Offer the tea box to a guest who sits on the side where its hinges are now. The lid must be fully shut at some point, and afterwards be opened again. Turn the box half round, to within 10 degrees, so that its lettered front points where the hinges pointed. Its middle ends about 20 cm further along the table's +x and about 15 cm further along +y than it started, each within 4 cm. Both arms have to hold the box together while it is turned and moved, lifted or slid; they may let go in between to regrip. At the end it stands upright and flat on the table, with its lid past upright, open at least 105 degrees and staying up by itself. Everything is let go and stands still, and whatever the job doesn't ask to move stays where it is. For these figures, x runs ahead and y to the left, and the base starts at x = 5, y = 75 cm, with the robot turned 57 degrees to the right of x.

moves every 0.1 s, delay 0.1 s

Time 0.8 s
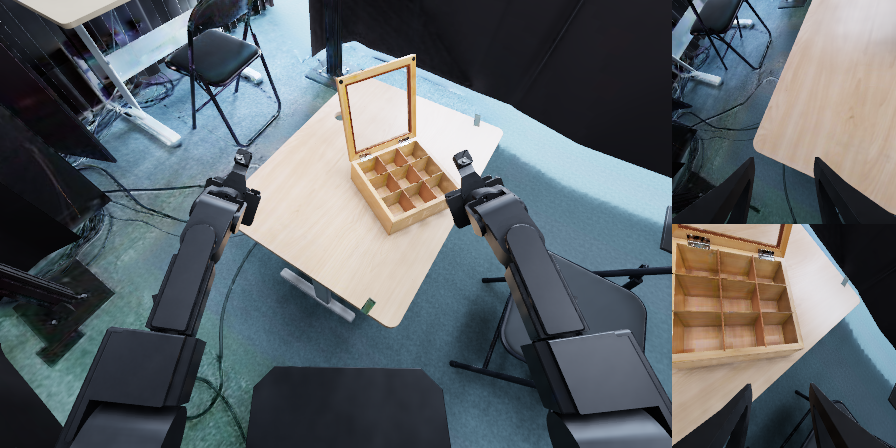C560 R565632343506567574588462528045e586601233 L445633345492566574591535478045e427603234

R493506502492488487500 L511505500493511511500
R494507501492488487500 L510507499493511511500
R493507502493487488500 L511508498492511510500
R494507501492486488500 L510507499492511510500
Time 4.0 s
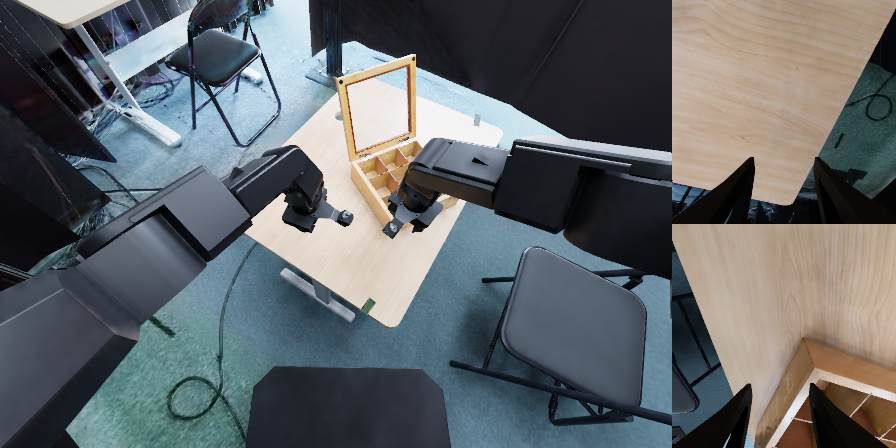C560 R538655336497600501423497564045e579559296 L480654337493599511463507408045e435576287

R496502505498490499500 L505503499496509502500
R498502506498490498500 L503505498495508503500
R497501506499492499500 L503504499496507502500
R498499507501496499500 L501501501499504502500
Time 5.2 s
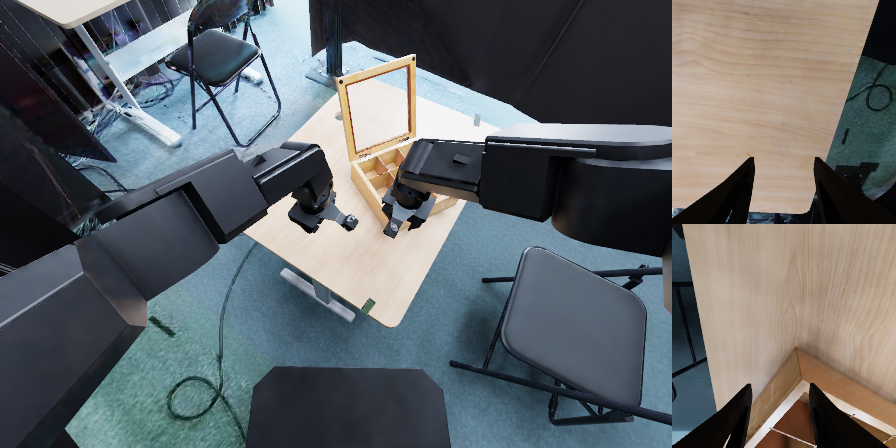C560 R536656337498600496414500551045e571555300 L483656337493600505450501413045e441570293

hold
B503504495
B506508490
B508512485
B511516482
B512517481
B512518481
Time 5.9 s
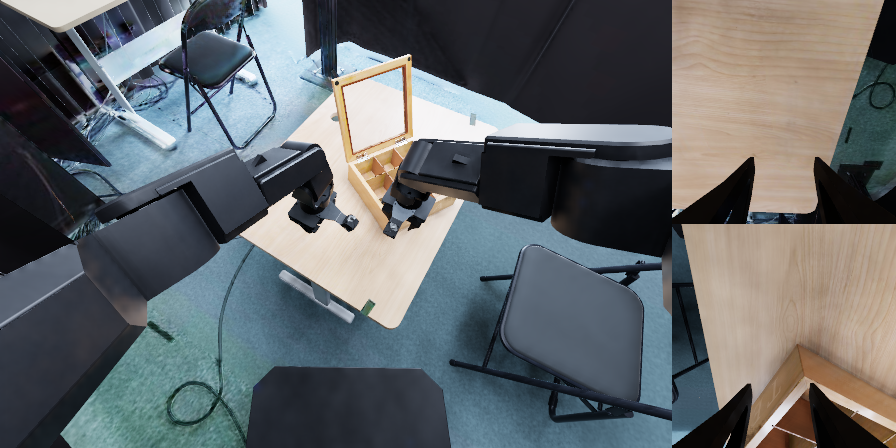C560 R540660341498600496414500552045e575559303 L487659341493600505450501413045e445574297

B512518481
B512518481
B512518481
B512517482
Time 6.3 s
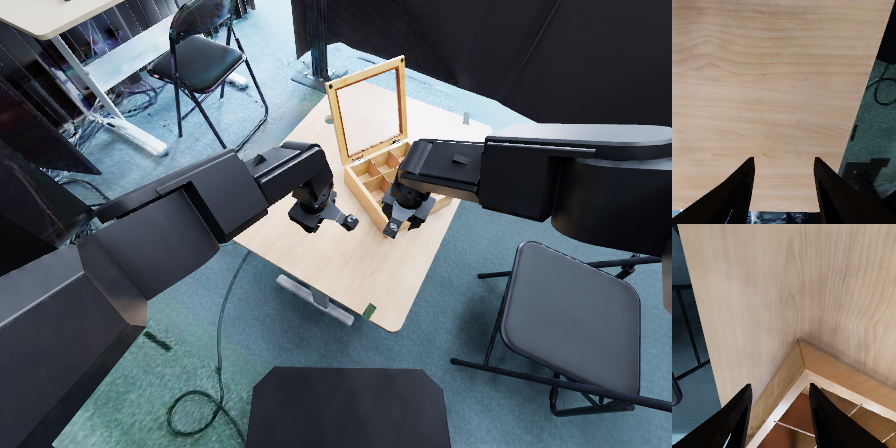C560 R535658340498600496414500552045e570557303 L483657341493600505450501414045e440571297

B512517481
B511517482
B511517481
B511518481
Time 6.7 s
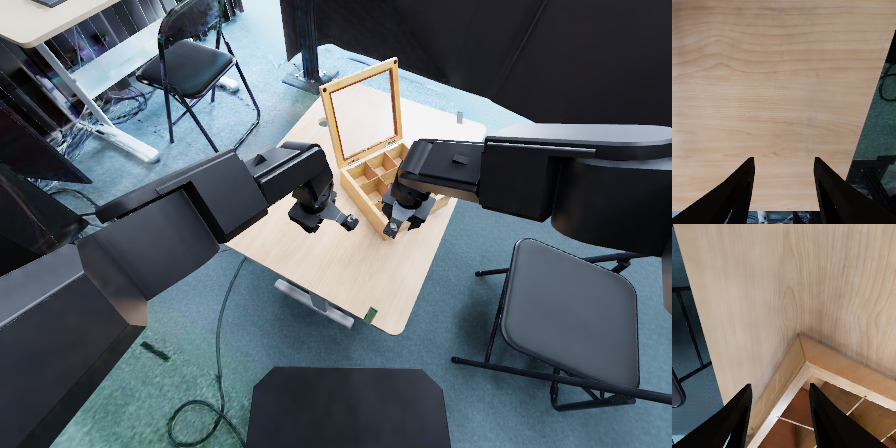C560 R538658341498600496414500550045e574557305 L485657341492600505451501413045e444572297

B512518481
B512518481
B512518482
B512518481
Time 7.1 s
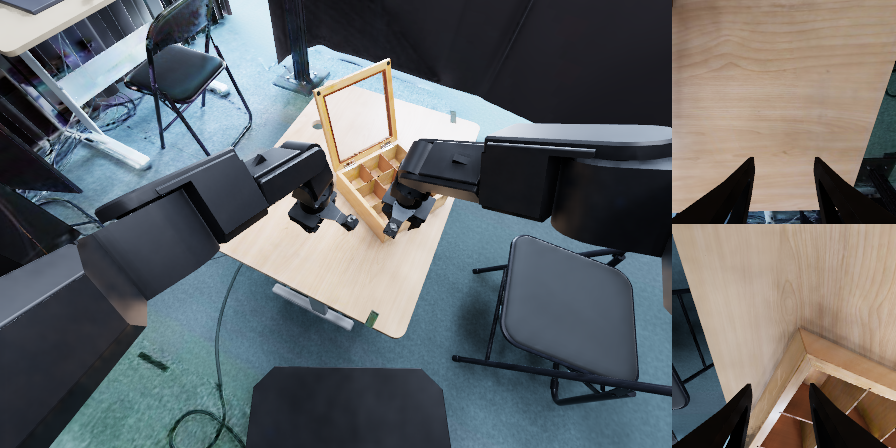C560 R538658343498600496414500552045e573557305 L485657343493600505450501414045e443571300

B512518481
B512518481
B511517481
B511517481
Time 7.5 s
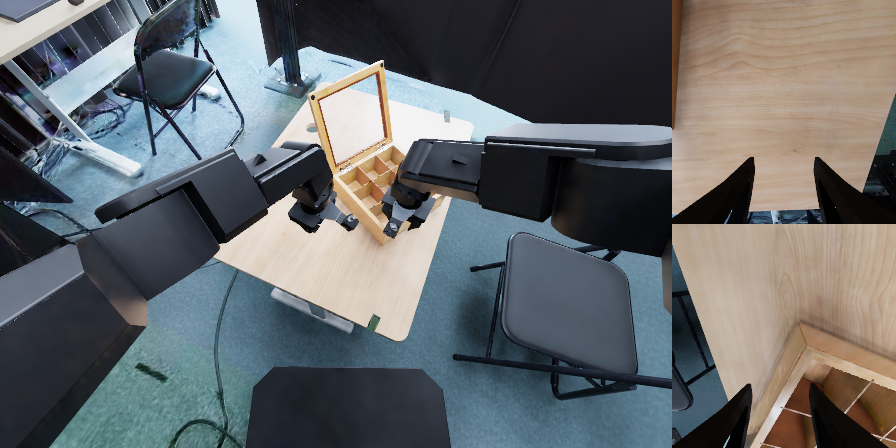C560 R535659341498600496414500550045e570558304 L482659341492600505451501413045e440573296

B511517482
B511518482
B512518482
B512518481
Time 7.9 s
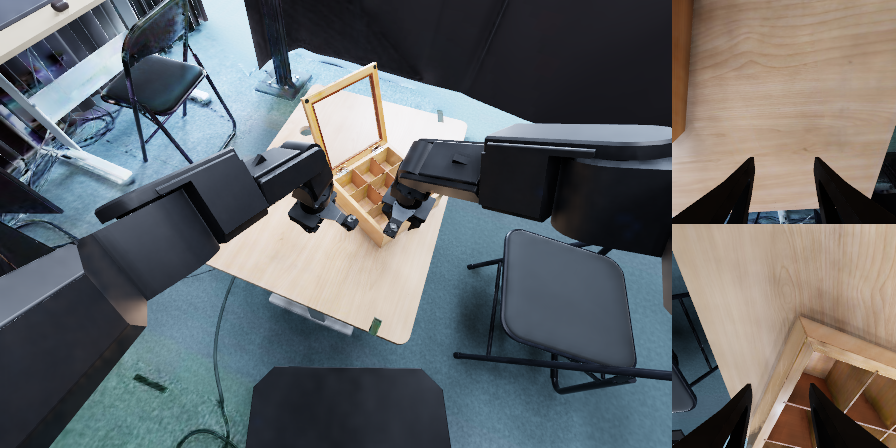C560 R538664343498600496414500551045e573563306 L485663343492600505450501413045e443577300

B512518481
B512518481
B511518481
B511518481
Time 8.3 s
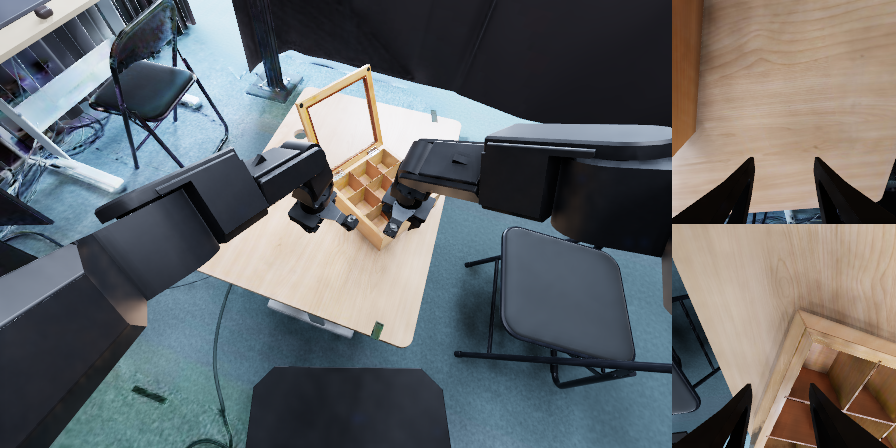C560 R537658343498600496414500552045e572557306 L484658343493600505450501414045e442572299

B511518482
B512518481
B512517481
B512517481
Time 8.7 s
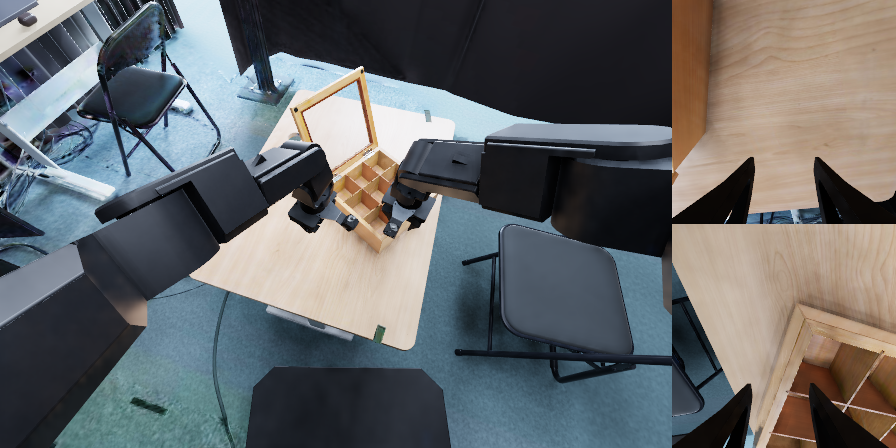C561 R537659338498600496414500552045e572558301 L484659339493600505450501414045e442573295

B512517481
B511518481
B511518482
B511518482
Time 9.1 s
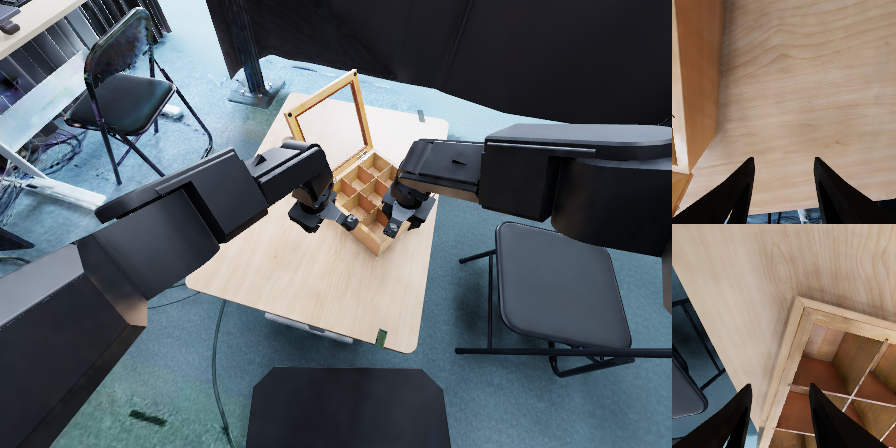C560 R538660339497600496415500552045e572559301 L485659340493600505449501414045e442573296

B511518482
B511518481
B511518481
B511518481
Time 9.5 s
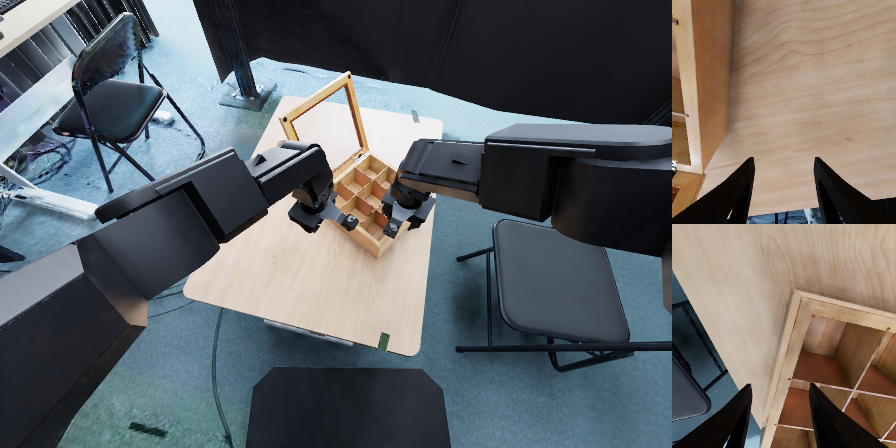C560 R540656341498600496415500552045e575555304 L487655342493600505449501414045e445569298

B512518481
B512518481
B512518481
B511518481
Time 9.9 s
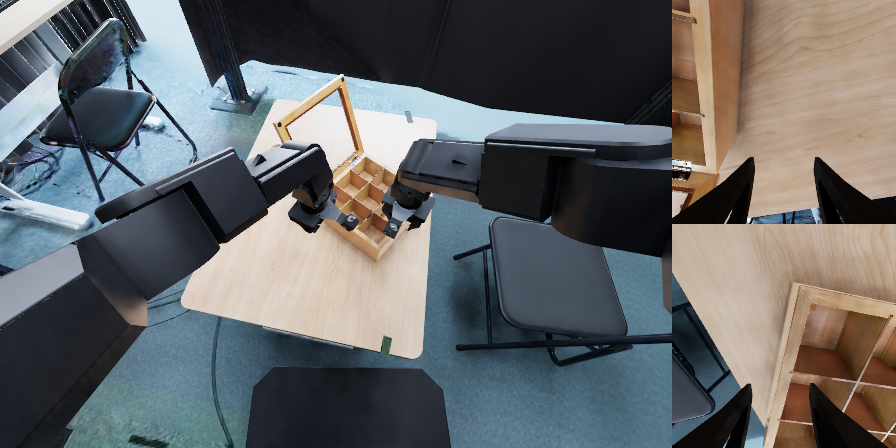C561 R537660339498600496414500551045e573559302 L485660339492600505450501413045e443574295

B511518482
B511518482
B511518482
B511518481
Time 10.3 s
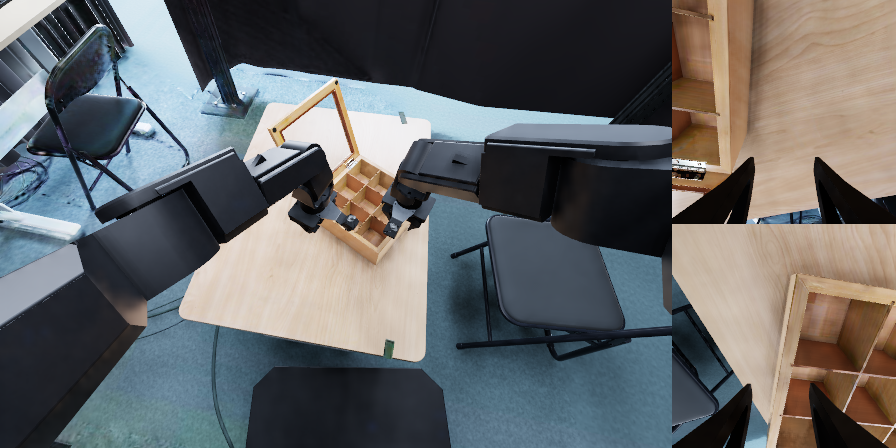C560 R537659341498600496414500552045e572558304 L484658342493600505450501414045e442572298

B511518481
B511518481
B511517481
B511517481
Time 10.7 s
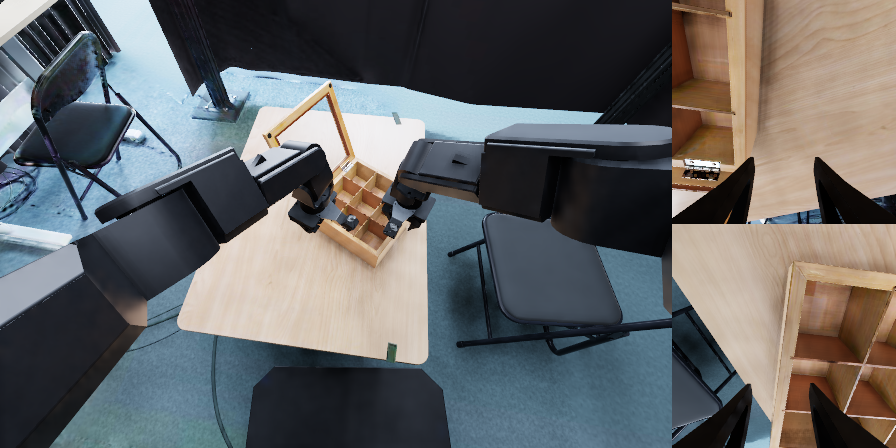C560 R535661343498600496414500551045e570560306 L482661342492600505451501413045e440575298

B511517482
B511518482
B511518482
B511518481
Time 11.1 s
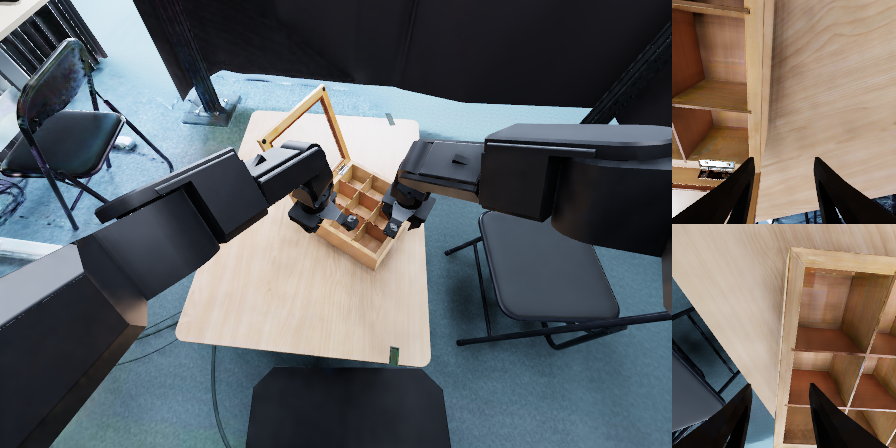C560 R537657341498600496414500550045e573556304 L484657341492600505451501413045e443571296

B511518481
B511518481
B511518481
B511518481
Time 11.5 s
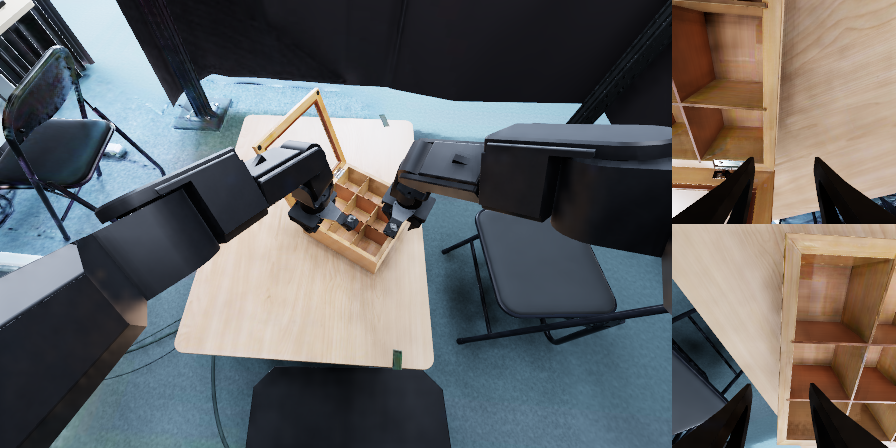C560 R538660343498600496414500550045e573559306 L485659343492600505451501413045e443574298

B511518482
B509514487
B506510492
B503506496
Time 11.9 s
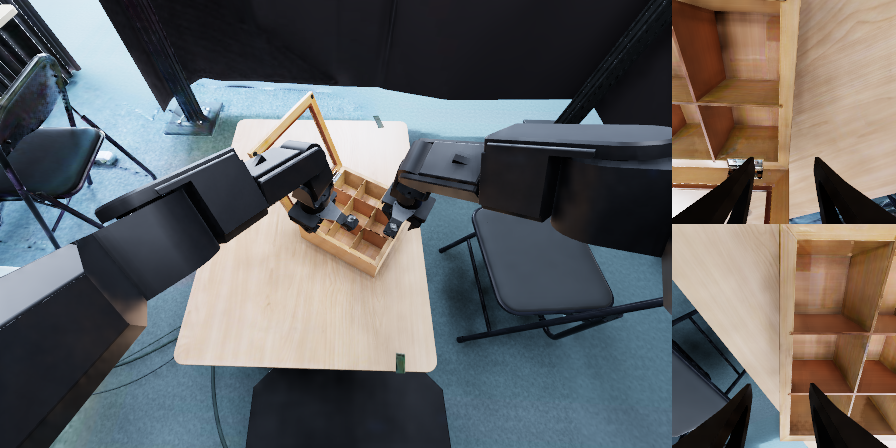C560 R540662345498600496414500551045e576561307 L487662345492600505450501413045e446576301

hold
hold
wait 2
R500511498500501500495 L500510500500501500495
R500521495499502500495 L500521499500502500495
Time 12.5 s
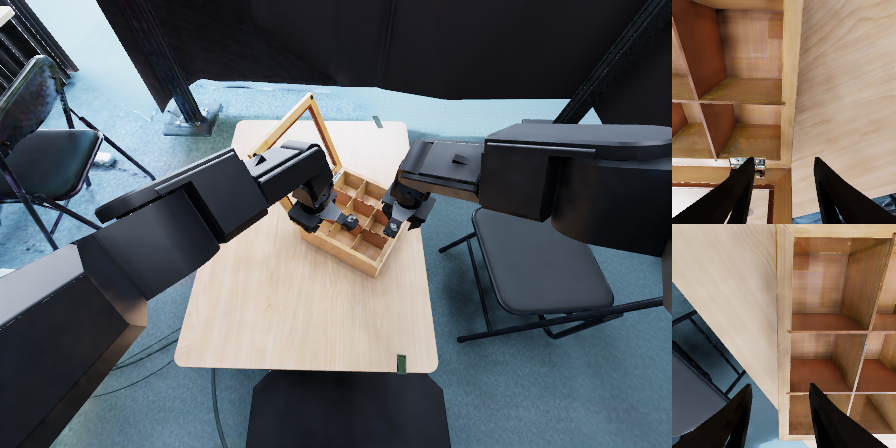C560 R538659341497600496414499551045e573558303 L485659340493600505451501413044e445572296

R501531494499501499495 L498529498499501502495
R500539489498500499495 L499530499499500502495
R502533488497501498495 L498523500499500502495
R504523492498502498495 L495515500500499502495
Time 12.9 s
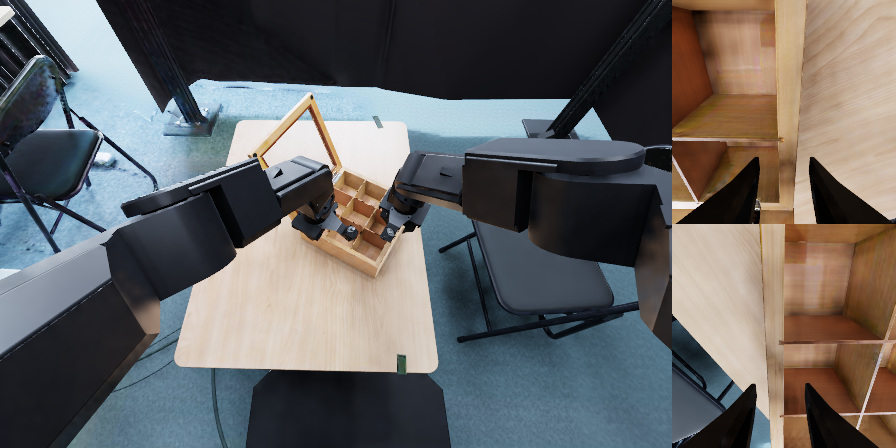C560 R537667342496600497414498551037e567562302 L486669339493600505449500414036e451573297

R505513496499501499495 L495506503501499502495
R504509494499500499495 L497502501500500501495
R501507492499500499495 L502501500500500500495
R499507491498500500495 L503500501500500500495
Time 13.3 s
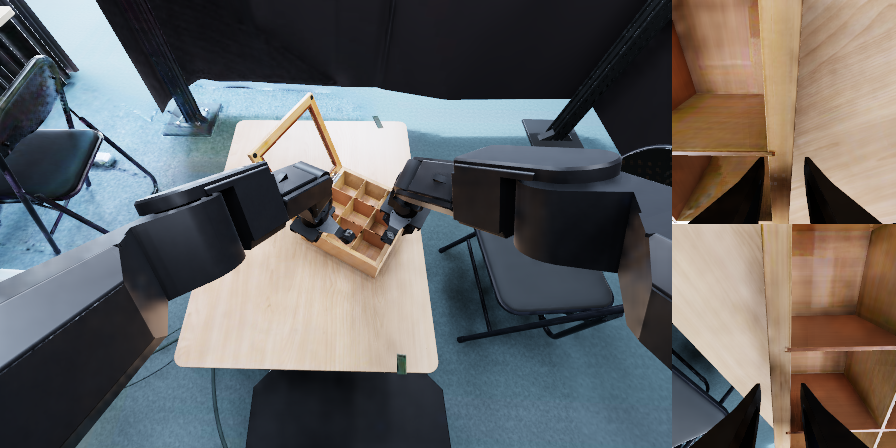C560 R539670342497600497415499552030e564564301 L484672339491600504450500414029e454573297

R498507490498500500495 L503500501500500500495
R499507491499500500495 L503499501500501500495
R498506492499499500495 L501499502501501500495
R498502496499500500495 L500499502501500500495
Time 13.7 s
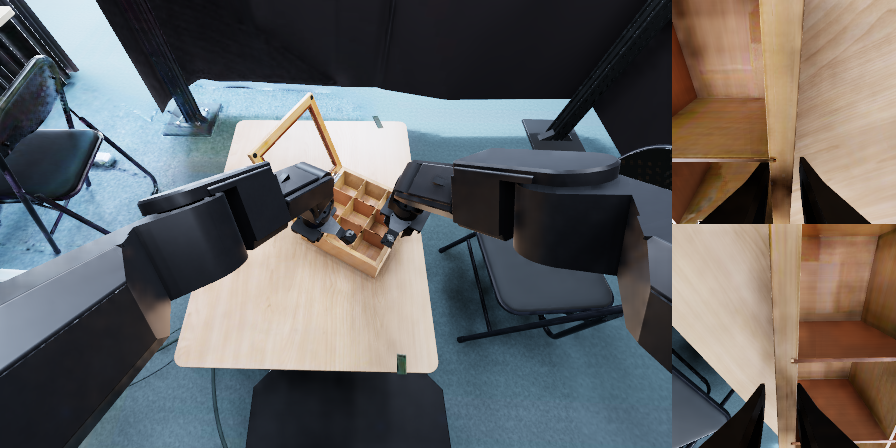C560 R539672341497600496415500552023e564565301 L485672339492600504449499414022e455573297

R498500499500500500495 L500499501500500500495
R498500499500500500495 L499499501500500500495
R499500499500500500495 L500499502500500500495
R500501499500500500495 L500499502500500500495
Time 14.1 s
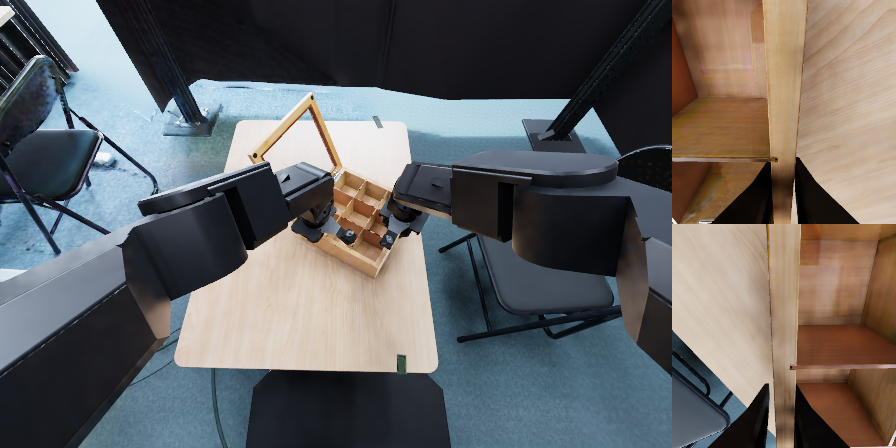C560 R538672340497600496414500552017e563565301 L485672339492600504449499414014e455573297

R500501499499500500495 L500499501500500500495
R501501499499500500495 L500499501500500500495
R502501500500500500495 L500499501500500500495
R502501500500500500495 L500499501500500500495
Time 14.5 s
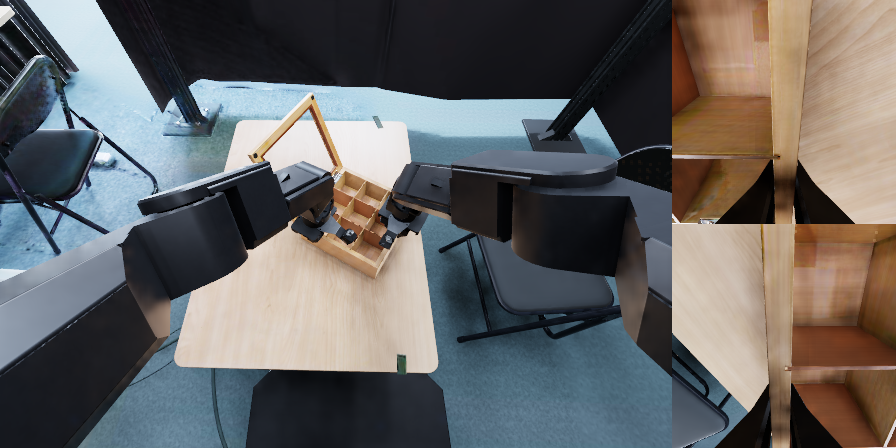C560 R538672340497600496414499552012e563566301 L485672339492600504449500414012e455573297

R501500500500500500495 L500499501501500500507
R500499497500501500507 L500498501501501500500
R500498494500503500500 L499498500500503500500
R495497488500505501500 L500497500500506500500
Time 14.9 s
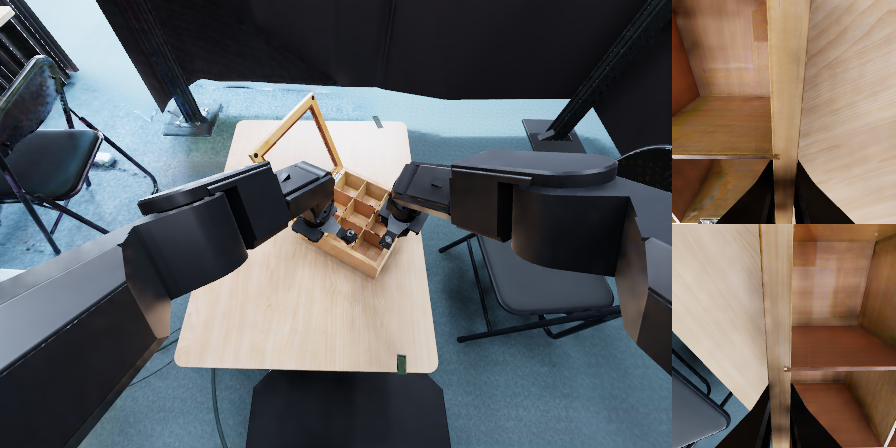C560 R538672340498600497415501552012e564566301 L485672339492600504449499414012e455572297

R494496484499508502500 L498495501501508500500
R492497480499510503500 L497495503501510499500
R490497477499511503500 L497496504501512499500
R490498476499512503500 L497497504501513500500
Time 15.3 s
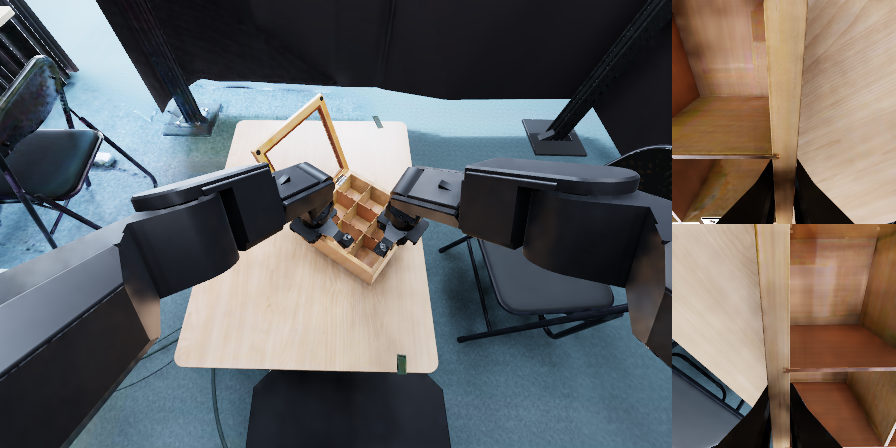C560 R537671333500600497422501562013e570568298 L484672339492600505439499421012e453572298

R490498477499512503500 L498497503501513500500
R489497477500512504500 L498496504501513500500
R488497477500512504500 L499497504501513500500
R489497478499512504500 L501497504501513500500
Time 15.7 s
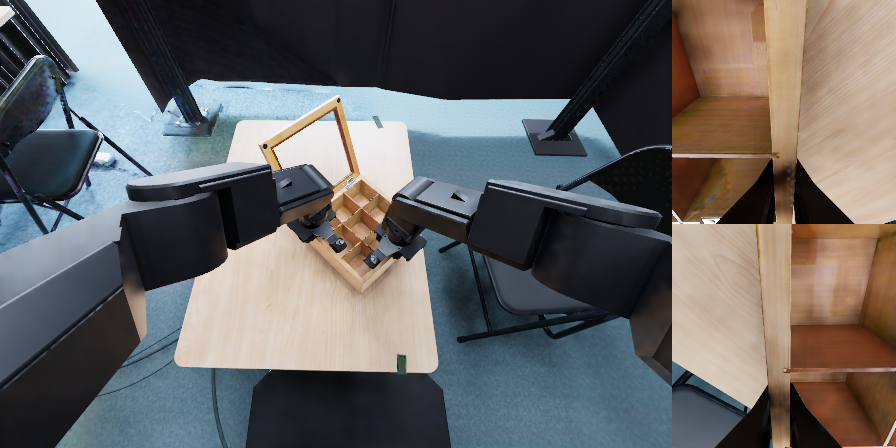C560 R534671325499600498434501575012e577575292 L484672339493600506426499433012e453570299

R488497479499512503500 L500497504501513500500
R486497479499513503500 L500497503501513500500
R486497479500513503500 L501497503501513500500
R487497480500512504500 L503497503501512500500
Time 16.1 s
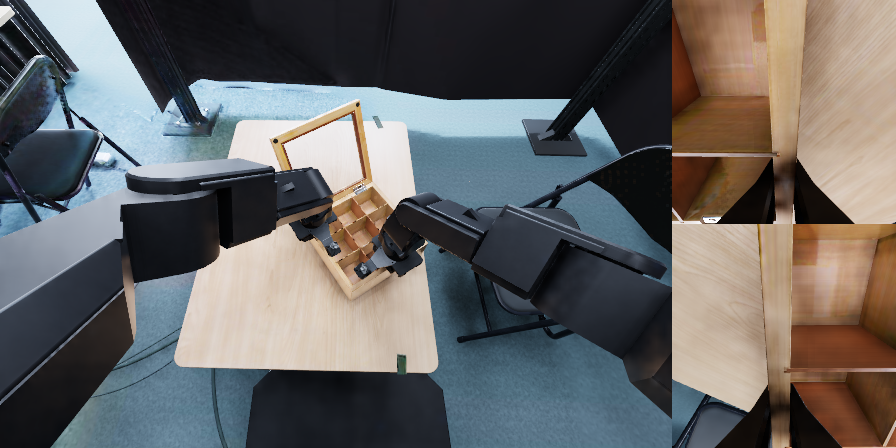C560 R531672316499600498448501585012e582584282 L484671340495600508415500448012e453568300

R486497481500512504500 L503497503501512500500
R486497481500513503500 L504497503501513500500
R485497481500513503500 L503497503500513500500
R487497483500513503500 L502497504500512501500
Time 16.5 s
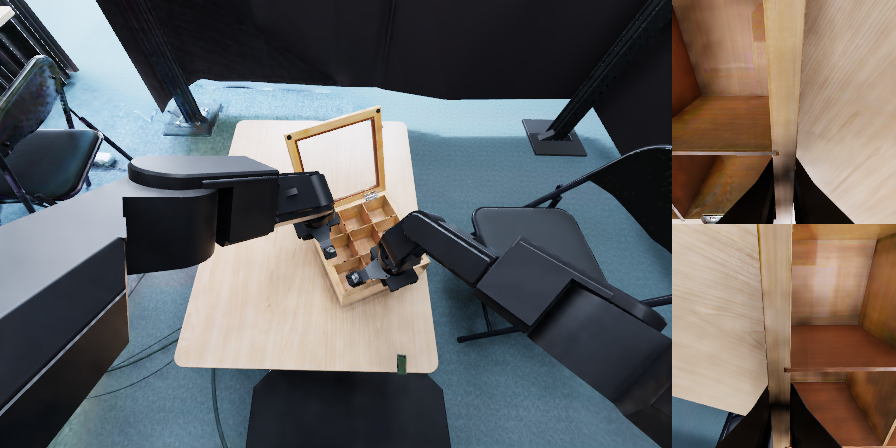C560 R529672308498600499464501593012e583593270 L487671340497600509407500464012e454566301

R487498484500513503500 L503497504501512501500
R486497485500513503500 L504497504501512500500
R486497484500512502500 L504498503501512500500
R487497485500512502500 L505498503501512501500
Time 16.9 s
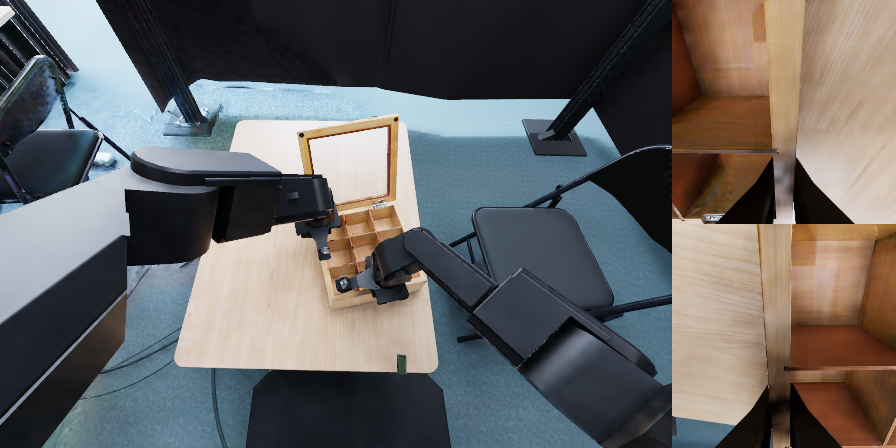C560 R524672302497600499480500598012e581599259 L488671340499600508402500480012e455565302

R488497486500512502500 L506498502501512501500
R491497491500508502500 L505498502501508500500
R492498494500506502500 L504499502501506500500
R493499495500507502500 L504499502501506500500
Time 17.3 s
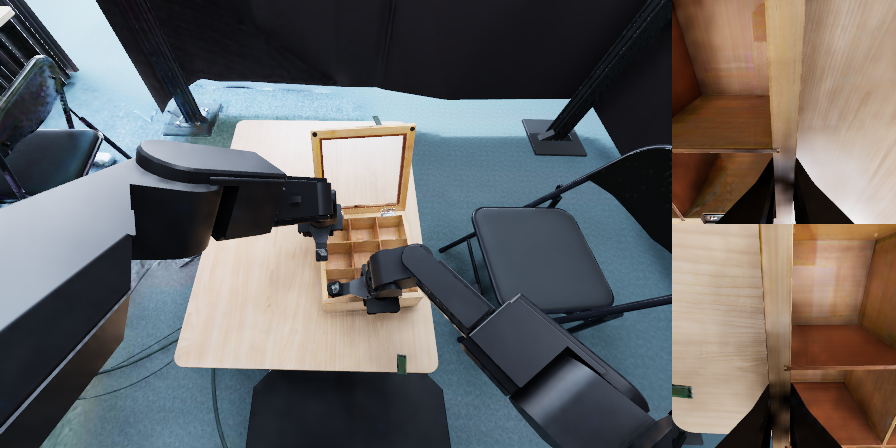C560 R521672297497600500493500600012e578603251 L490671340500600509400500494012e457564303

R494500493500507502500 L505500501501506501500
R494500492500507502500 L504500501501506501500
R494501492499506501500 L505501500500506500500
R493502492499506501500 L505502499500506500500
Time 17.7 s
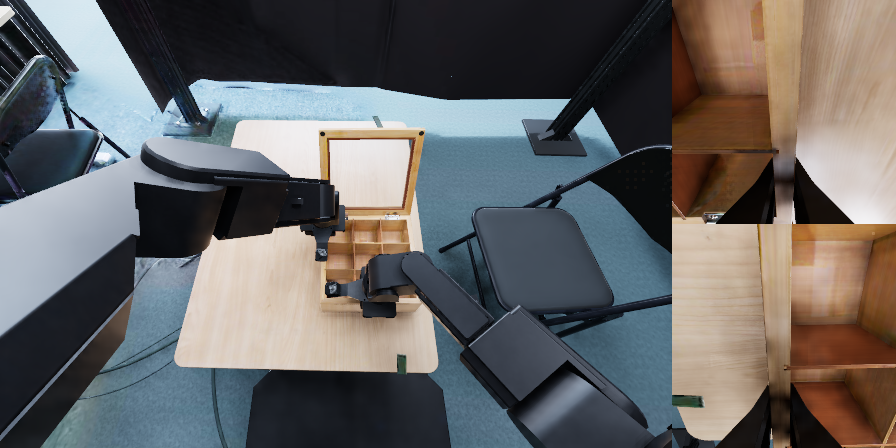C560 R520672295496600501502499600012e577605247 L492671340500600510400500502012e458563303

R493502493499506501500 L504503499500505500500
R495502494499504501500 L504503498500503500500
R497502495 L502503497
R499502495 L502503497e498505497
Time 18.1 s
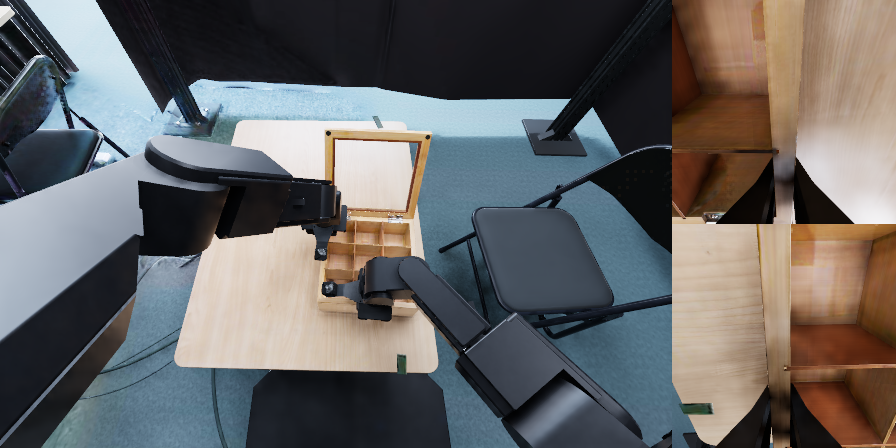C560 R518672294497600501507499600013e576606245 L493671341501599510400500507012e459563303

R499502495 L502503497
R499502496 L502504495
R499502496 L500503496
R499502496 L500502497
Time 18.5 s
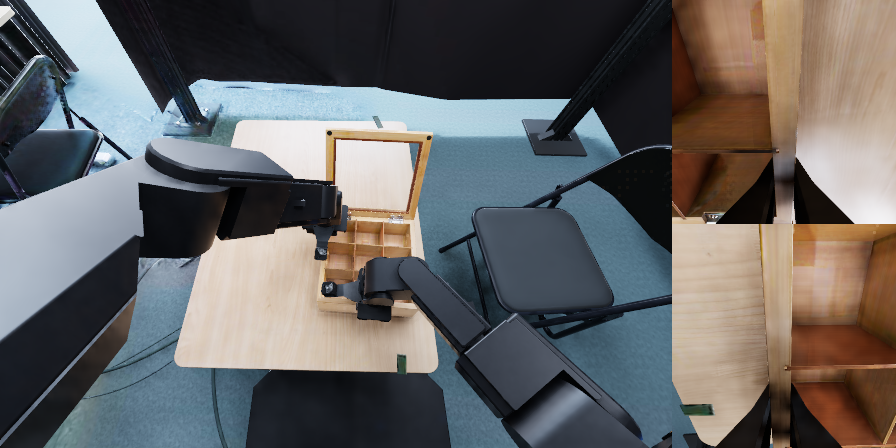C560 R518672294496600501507499600012e576606245 L493671341500599510400500508012e459563303

R499502496 L500502497
R500502496 L500502497
R499502496 L500502498
R499502496 L500502498
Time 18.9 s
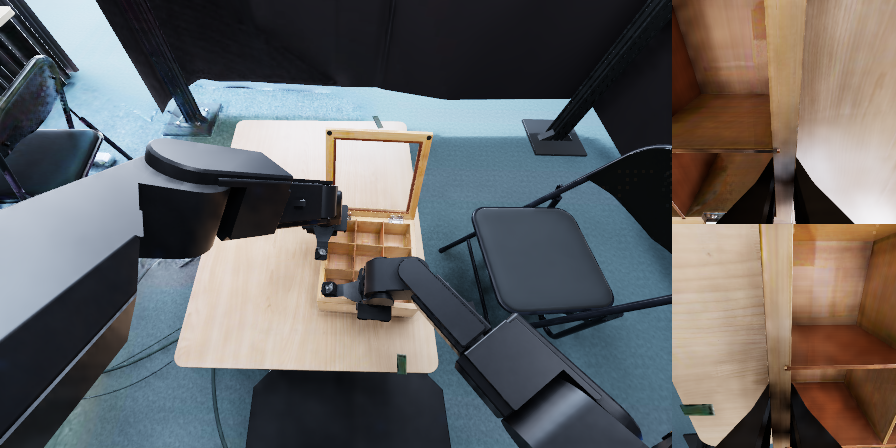C560 R518672294496600501507499600012e576606245 L493671341500599510400500507012e459564303

R499502496 L500502498
R499502496 L499502498 B501506500
R500502496 L500502498 B501511499
R499502496 L500502498 B501516499
R499502497 L499502498 B500519499
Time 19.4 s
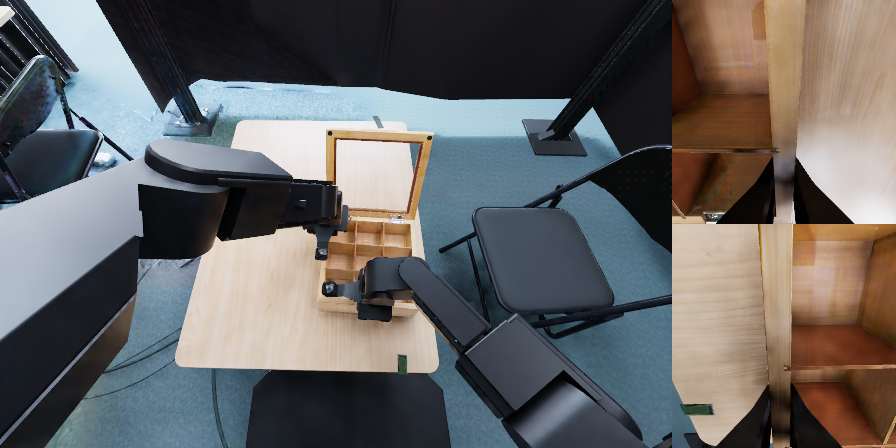C560 R518672294497600501508499600012e575606245 L493671341501599510400500507012e458564303

R499501497 L499501498 B500521499
R499501498 L499501498 B500521499
R499501498 B500522500
R498501498 B500522500
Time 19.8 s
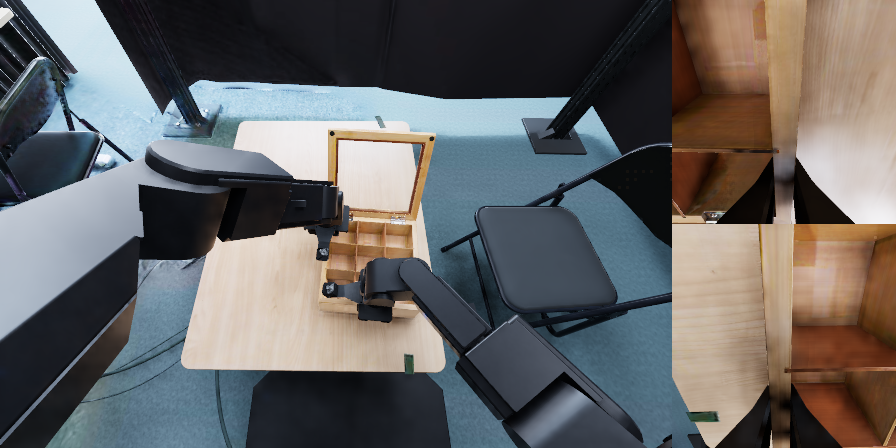C560 R520673297497600501509499600012e577607246 L497672344502599510400501509012e461565306

R498501498 B501522500
B501522500
L496501501 B501521500
L497501501 B501522501
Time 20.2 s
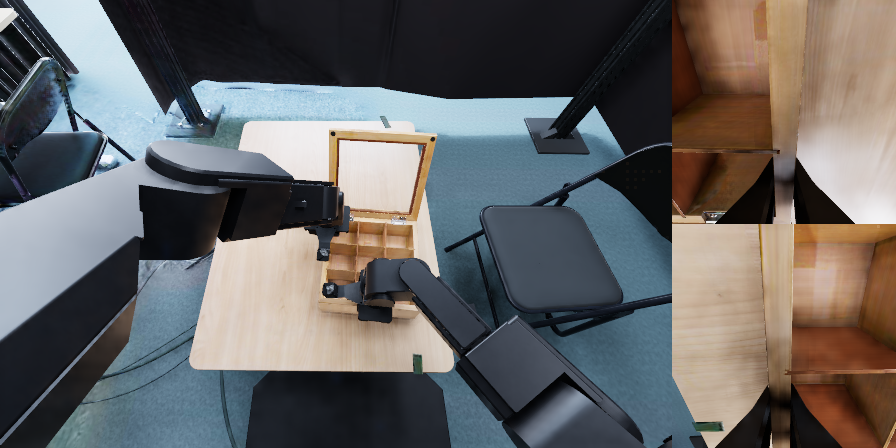C560 R515673295497600501509499600012e572607245 L492672343502599510400501509012e456565305

B500522500
B500522500
R495499501 L498500501 B500522500
R498500501 L497500501 B500522501
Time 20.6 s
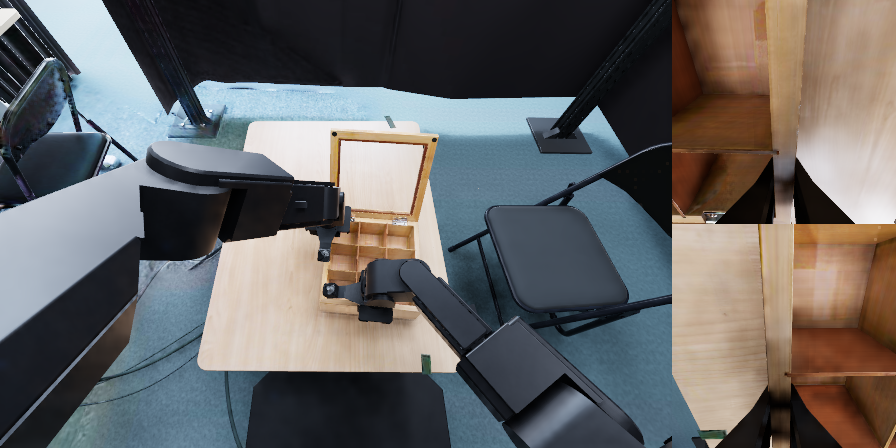C560 R519670292497600501509500600012e576603242 L496669339502599510400502508012e459562301

R498500501 L498500502 B500523500
R498499501 L498500502 B500522500
R498499501 L497500502 B501522500
R498499501 L497500502 B501522500
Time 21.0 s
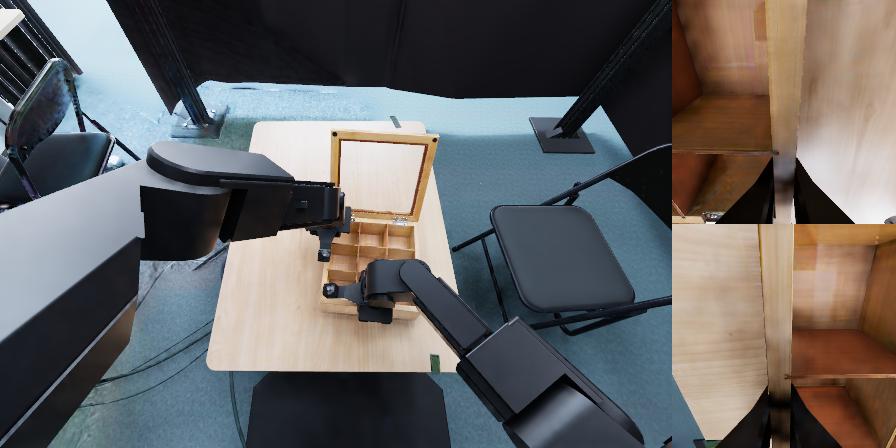C560 R516675290497600500510500600012e573609240 L493674338503599510400502509012e457567300

R498499502 L497500502 B501521500
R498499502 L496499502 B500521499
R498499502 L497499502 B500521499
R498499502 L496500502 B500521499
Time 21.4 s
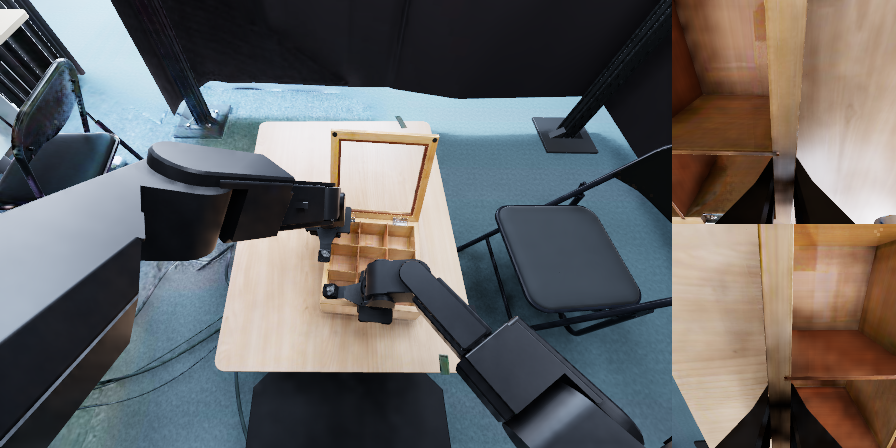C560 R517673292497600500509500600012e574607242 L495672339502599510400501509012e458565301

R498499502 L497499503 B500522500
R498499502 L497499503 B500523500
R499499502 L497499503 B501523500
R499498502 L497499503 B501523500
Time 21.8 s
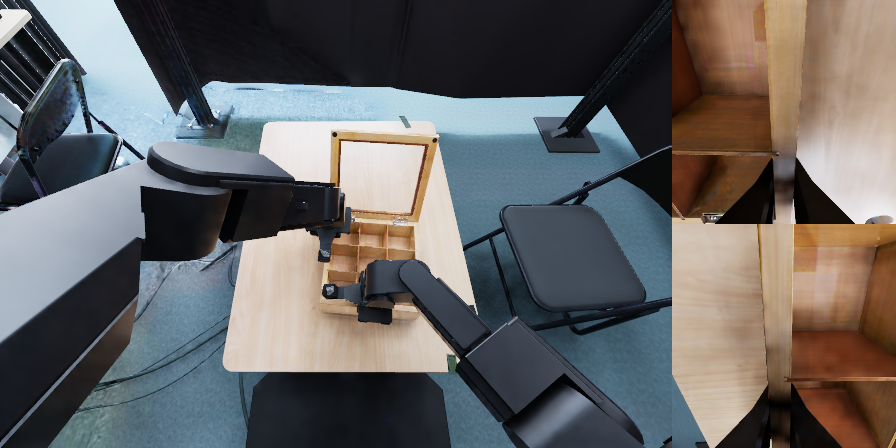C560 R515673295496600500509500600012e573606246 L493672342502600510400501508012e456564305

R499498502 L497499503 B501522500
R499498503 L497499503 B500522499
R499499503 L497499503 B500521499
R499499502 L497499503 B500521499
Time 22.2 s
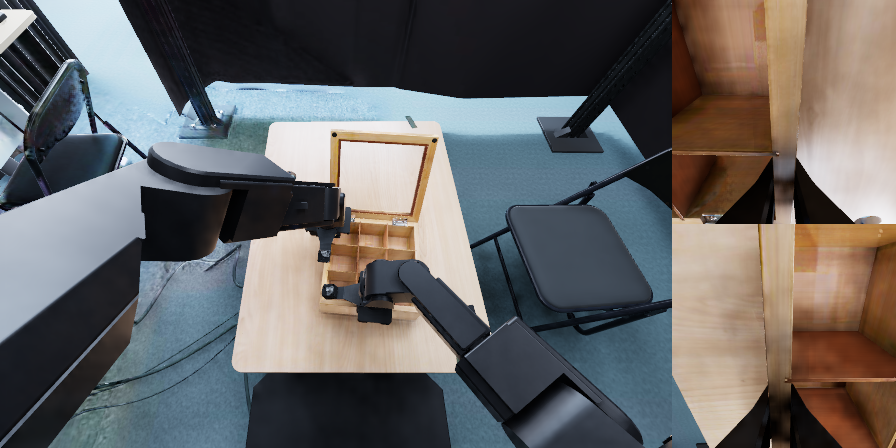C560 R516674294497600500509500600012e573607245 L494673341502600509400501509012e457565304

L498499503 B500521499
L498499502 B501521499
L498499502 B501521499
L499499502 B501521499
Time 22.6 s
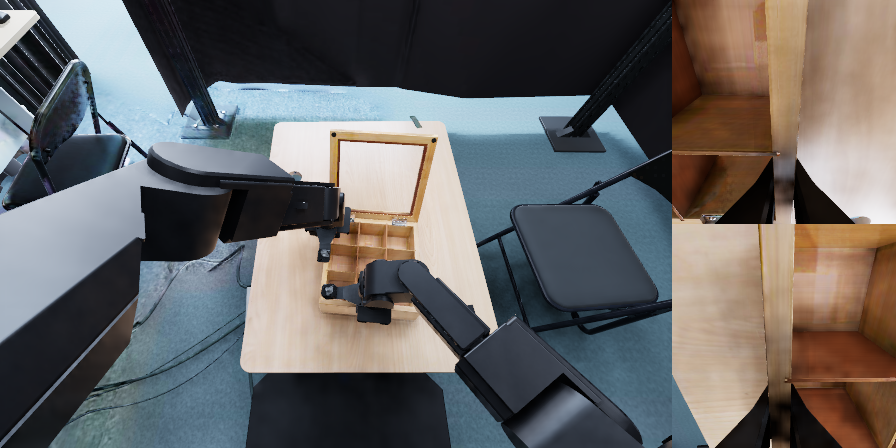C560 R519669293496600500508500600012e577602245 L497668340502600509400501508012e461560303

L499499502 B500521500
B500521499
B500521499
B500522499
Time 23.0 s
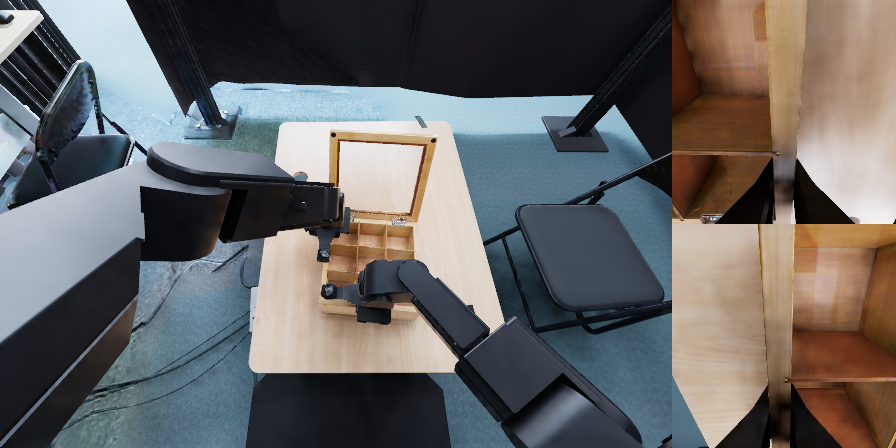C560 R518674293496600500507500600012e576608245 L495673339502600509400501507012e459566302

B501522499
B501522499
B501521499
B500521499
